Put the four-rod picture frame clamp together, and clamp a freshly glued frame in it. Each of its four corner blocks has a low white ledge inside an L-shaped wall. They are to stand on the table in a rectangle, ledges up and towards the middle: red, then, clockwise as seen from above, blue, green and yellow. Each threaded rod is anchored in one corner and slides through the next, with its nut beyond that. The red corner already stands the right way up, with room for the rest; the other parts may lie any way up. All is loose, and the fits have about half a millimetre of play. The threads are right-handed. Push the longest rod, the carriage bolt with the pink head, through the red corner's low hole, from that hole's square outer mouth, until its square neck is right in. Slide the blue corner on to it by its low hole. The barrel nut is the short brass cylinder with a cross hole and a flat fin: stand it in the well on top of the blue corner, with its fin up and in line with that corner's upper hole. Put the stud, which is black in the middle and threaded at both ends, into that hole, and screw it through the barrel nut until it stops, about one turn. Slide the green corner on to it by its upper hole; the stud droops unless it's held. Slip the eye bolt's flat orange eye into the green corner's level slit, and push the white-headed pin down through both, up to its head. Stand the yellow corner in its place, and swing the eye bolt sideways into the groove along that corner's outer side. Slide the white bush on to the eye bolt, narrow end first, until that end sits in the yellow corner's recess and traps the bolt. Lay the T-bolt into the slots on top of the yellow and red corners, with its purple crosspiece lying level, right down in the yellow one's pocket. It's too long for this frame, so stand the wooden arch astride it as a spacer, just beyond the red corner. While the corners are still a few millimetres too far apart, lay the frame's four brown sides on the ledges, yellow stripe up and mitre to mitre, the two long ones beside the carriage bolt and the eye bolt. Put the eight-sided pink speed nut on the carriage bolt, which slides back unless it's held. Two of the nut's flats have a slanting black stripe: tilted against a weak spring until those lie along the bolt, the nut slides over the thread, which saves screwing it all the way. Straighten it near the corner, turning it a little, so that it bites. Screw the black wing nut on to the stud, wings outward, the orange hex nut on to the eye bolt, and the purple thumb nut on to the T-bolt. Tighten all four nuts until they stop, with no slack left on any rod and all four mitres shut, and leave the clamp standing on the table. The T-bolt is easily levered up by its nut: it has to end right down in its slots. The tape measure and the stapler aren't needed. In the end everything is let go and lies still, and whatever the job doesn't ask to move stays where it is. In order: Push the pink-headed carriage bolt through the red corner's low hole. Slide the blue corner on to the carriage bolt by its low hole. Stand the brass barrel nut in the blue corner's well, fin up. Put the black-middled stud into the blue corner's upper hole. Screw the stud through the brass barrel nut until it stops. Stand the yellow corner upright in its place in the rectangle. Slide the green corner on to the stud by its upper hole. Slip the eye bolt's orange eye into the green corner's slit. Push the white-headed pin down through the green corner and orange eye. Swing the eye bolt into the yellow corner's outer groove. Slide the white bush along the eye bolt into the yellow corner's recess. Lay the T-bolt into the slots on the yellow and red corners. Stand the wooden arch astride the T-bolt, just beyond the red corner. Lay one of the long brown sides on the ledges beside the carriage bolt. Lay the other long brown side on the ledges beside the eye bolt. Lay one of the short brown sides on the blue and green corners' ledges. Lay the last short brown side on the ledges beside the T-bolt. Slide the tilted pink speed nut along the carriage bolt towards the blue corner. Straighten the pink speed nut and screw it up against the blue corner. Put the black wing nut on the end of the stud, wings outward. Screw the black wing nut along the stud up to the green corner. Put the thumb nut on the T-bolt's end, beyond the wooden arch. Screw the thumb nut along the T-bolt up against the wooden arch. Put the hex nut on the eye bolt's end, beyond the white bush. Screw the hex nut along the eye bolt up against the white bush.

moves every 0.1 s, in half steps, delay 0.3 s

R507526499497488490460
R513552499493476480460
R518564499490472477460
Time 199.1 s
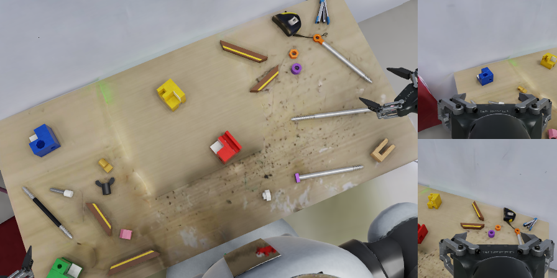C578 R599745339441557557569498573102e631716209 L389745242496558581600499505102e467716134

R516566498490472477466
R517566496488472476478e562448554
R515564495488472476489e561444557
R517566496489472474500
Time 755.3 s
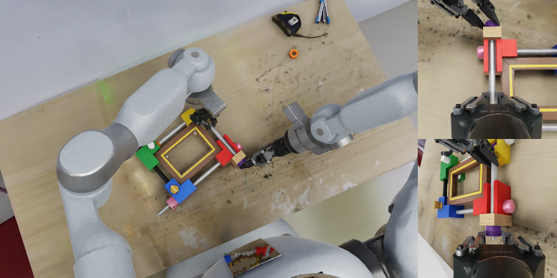C578 R525801295436574478557565550031e618666318 L504801323517596479425499434013e445687272

R499498502490502513490 L498500504
R499498502495502507514 L498500504
R499500502497500501513 L498500504
R499500502500500500510 L498500504
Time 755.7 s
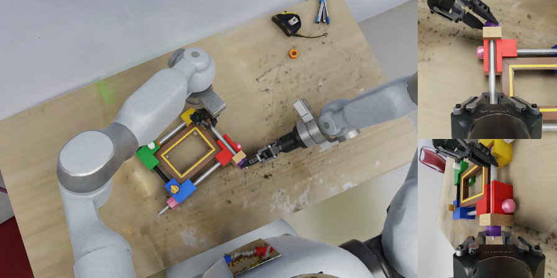C578 R525800295423555468543582537030e617674317 L504801324517596479425499434013e446687272

L498500504
L498500504
L498500504
L498500504
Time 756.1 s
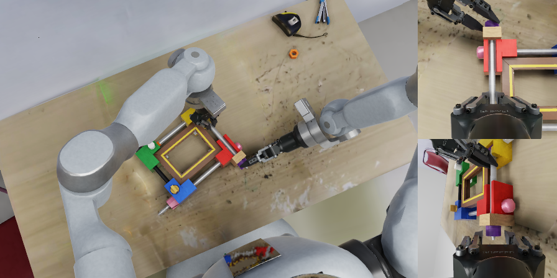C578 R525800296422554468542583536042e618675317 L504801324517596479425499434013e446687272

L498500504
L498500504
L498500504
L498500504
L498500504
L498500504
L498500504
L498500504
L498500504
L498500504
L498500504
L498500504
L498500504
R505480498509500489500 L498500504502500501514
R510460497518500477500 L498500504502500501508
R506446492520500478500 L498500506502500501505
R508452490520500478500 L495494511
R514460497521498476500 L496468516
R517464505521498476500 L494442519
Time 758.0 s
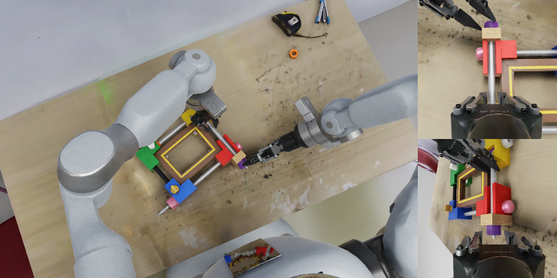C578 R527797297429566474552573544042e622667316 L505802323517596479424499435021e445687272

R524476527519494484510 L481432514
R532486543517488490510 L466436499507500499500e439472481
R537496552515490491506 L463444496507498499500e436476476
R535498557513490495500 L462462487510500497500
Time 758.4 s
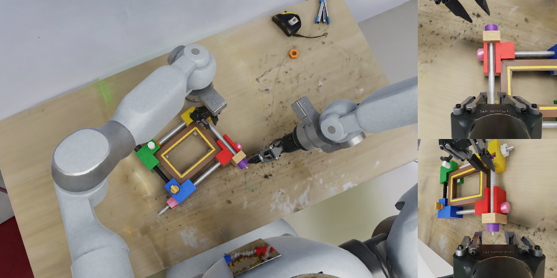C578 R532790299442580486563555555043e628656312 L504795323517596479424499434020e442684272

R537502563512488498500 L453478478512500498500
R540504571513486501500 L439486471510498497500
R532506550509492499500e510498491 L462486482507500499500
R530506547508492497500 L459486485509500499500
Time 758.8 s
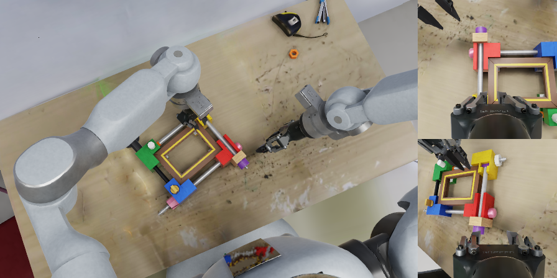C578 R538789309447584489559546566051e630651310 L495787320518597484425503434020e430679267

R531502552511488500500 L449486481512500498500
R537502567513488499500 L430488476512496498500
R529502546507492499500 L462488487509498499500
R527502546509492499500 L460486488509500499500e463500454
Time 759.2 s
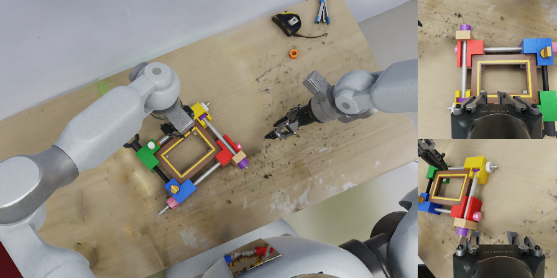C578 R544789319447584490553541574051e632650309 L485786315519598490426507433020e418677258

R532502554511486500500 L449484483512500498500e454500438
R539502563512486498500 L432488476510496497500
R528502548510492497500 L464486487508500497500
R527502546509492499500 L459486490509500499500
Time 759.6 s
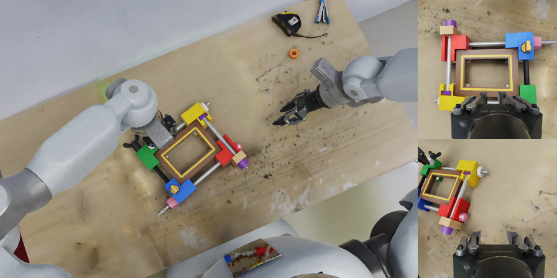C578 R549789329448585492546536581051e631649309 L474785309520598496427512433020e408675247

R531502552511486500500 L446486484512498498500
R541504564512486498500 L431488478512496498500
R528504542507492499500 L458488487509498499500e477500445
R529506544508492497500 L458488487509500499500e480502444
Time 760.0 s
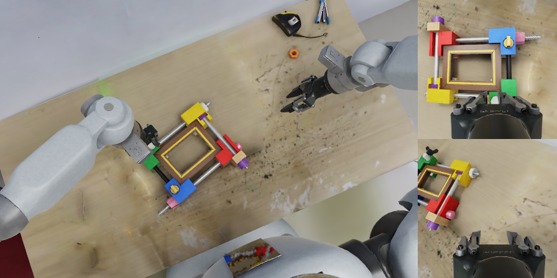C578 R555789339448585494538530588051e630648310 L464784304522598501428517433020e400674235

R534504549509486499500 L447486482510500497500
R539504563513486499500 L428486479511496500500
R529506544510492497500 L456488491509498499500
R526502541507492499500 L458490487509498499500
